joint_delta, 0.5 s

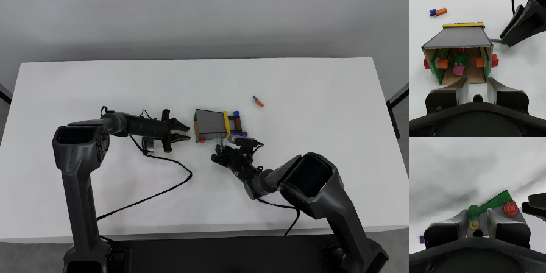R joints 40 135 -48 20 -44 33, 350 -6 36, 69 41 -59, -8 86 50, 25. L joints -2 141 -78 -76 56 -35, 402 117 47, 7 -82 -57, -100 -8 -1, 26. Camera 20 38 954, 38 2 -93, -1 -100 -2

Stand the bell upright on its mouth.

R514481531504506492501 L526456519499464509499
